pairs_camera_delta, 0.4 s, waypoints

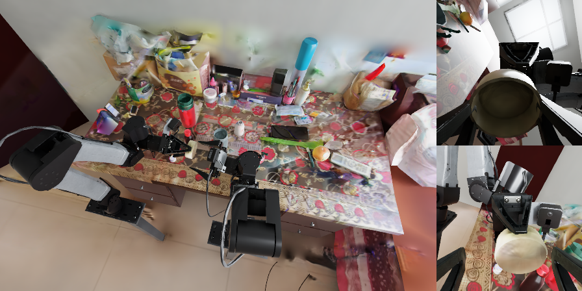R -68 35 696, -95 -28 14, 30 -94 13, 88. L -101 15 720, 98 19 -7, -4 -18 -98, 60. Camera 809, 0 -53 -85

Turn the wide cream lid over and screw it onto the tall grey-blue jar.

R: position x=-4 y=+6 z=+7 rotation rx=-2.4 ry=-0.4 rz=+1.1 grip=+1 | L: position x=-9 y=+6 z=-11 rotation rx=-2.4 ry=+1.8 rz=+1.2 grip=-40
